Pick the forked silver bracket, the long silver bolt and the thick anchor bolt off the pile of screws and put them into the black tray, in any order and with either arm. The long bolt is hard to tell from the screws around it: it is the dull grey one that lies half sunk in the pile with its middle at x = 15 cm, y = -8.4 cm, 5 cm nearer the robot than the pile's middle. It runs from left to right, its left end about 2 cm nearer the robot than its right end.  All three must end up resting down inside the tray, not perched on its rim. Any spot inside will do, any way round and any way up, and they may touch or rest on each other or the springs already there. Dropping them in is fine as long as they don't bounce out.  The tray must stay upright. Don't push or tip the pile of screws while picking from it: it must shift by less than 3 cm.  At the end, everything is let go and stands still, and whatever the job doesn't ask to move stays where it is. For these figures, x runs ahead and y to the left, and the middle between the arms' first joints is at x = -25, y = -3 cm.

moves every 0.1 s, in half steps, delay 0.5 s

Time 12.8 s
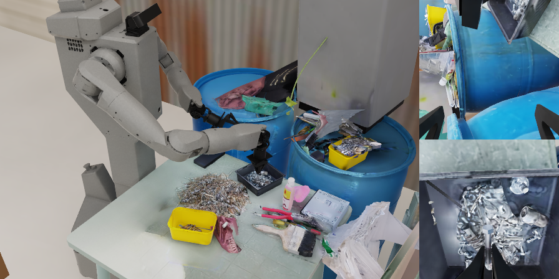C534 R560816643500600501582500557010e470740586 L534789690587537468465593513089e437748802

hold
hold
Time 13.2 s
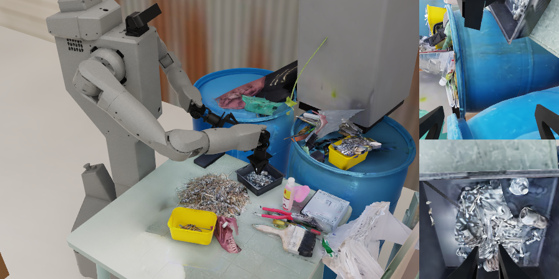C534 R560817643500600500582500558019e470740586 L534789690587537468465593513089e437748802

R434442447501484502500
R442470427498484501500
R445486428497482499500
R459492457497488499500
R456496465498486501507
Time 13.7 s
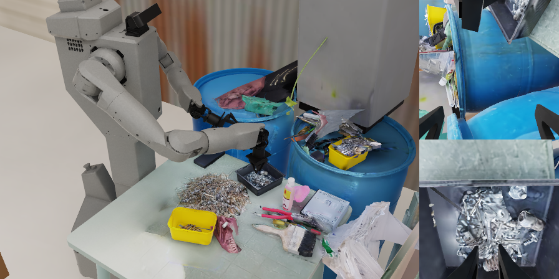C534 R554812646500600502578499563019e468739581 L534789690587537468465593513089e437748802

R450496467500482500507
R437494459502478499500
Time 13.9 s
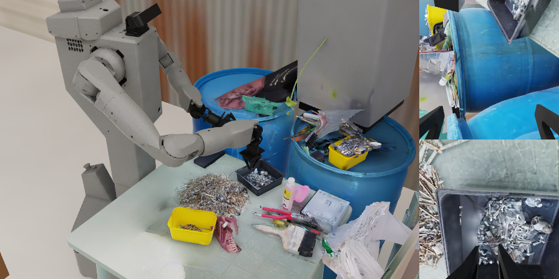C534 R549808639500600502575499566019e464738572 L534789690587537468465593513089e437748802

R456500454500488500500
R457504450498490501500
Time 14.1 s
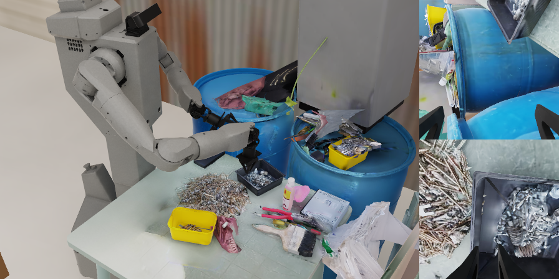C534 R544807632500600501572499570019e460737566 L534789690587537468465593513089e437748802

R450502454498484501500
R435498461501478502500
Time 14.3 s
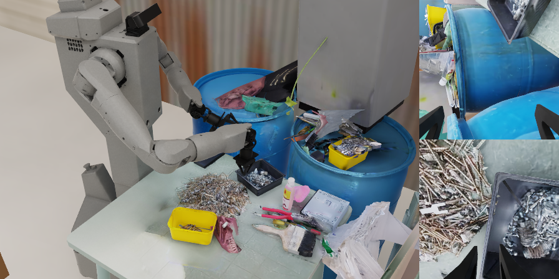C534 R540806632500600501566499575025e457737562 L534789690587537468465593513089e437748802

R454500467501486502500
R455504459500488500505
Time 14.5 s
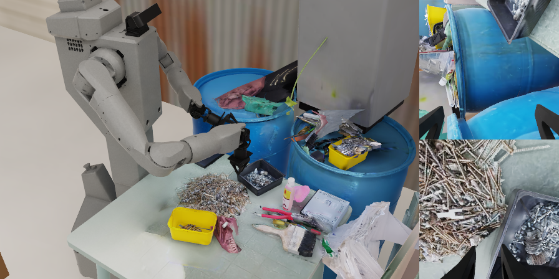C534 R534806627500600501563499578025e454736557 L534789690587537468465593513089e437748802

R450506454499484498505
R439504460500480500500
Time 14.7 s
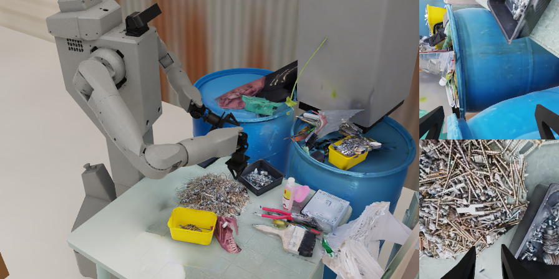C534 R530807623500600500558499581025e450735552 L534789690587537468465593513089e437748802

R452506462499488503500
R466514470500494500500
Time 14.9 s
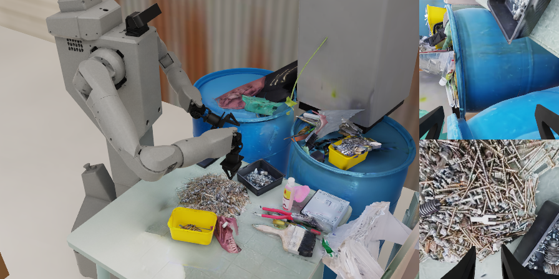C534 R524807621499600501553499585025e446734548 L534789690587537468465593513089e437748802

R474518475500496500500
R472520482
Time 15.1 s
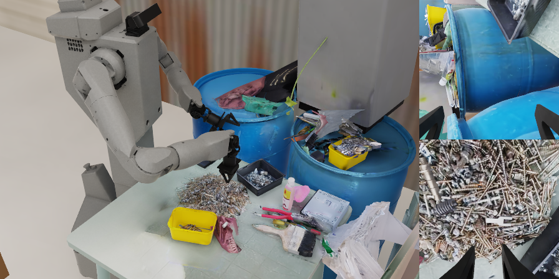C534 R521807617501600501548499588029e442733544 L534789690587537468465593513089e437748802

R478516485500496500500
R481512488
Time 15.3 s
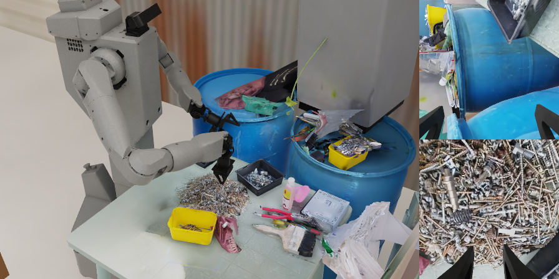C534 R515808613499600501543500590029e438732541 L534789690587537468465593513089e437748802

R485510486
R487508488500498500500
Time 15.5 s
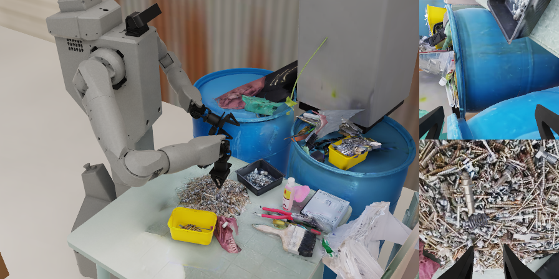C534 R513810610500600501543499590029e435732539 L534789690587537468465593513089e437748802

R488508490
R487508492
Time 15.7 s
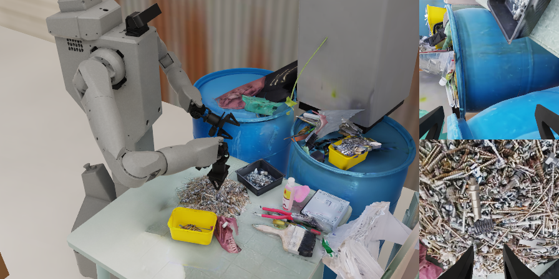C534 R511811610500600501541499591029e433732538 L534789690587537468465593513089e437748802

R488508490498498501500e482510498
R491506493e485510499
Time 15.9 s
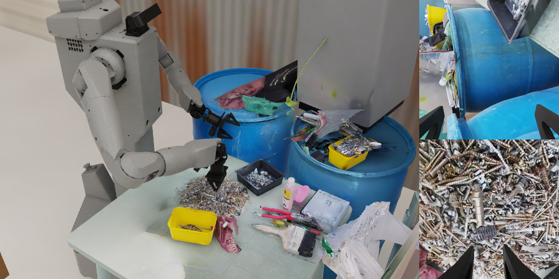C534 R510812609500600501541499591029e432732537 L534789690587537468465593513089e437748802

R490506497
hold
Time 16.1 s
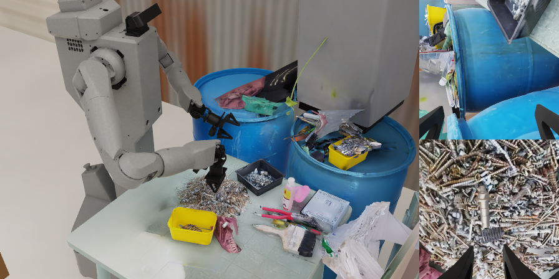C534 R509813608500600501540499592029e431732536 L534789690587537468465593513089e437748802

hold
hold
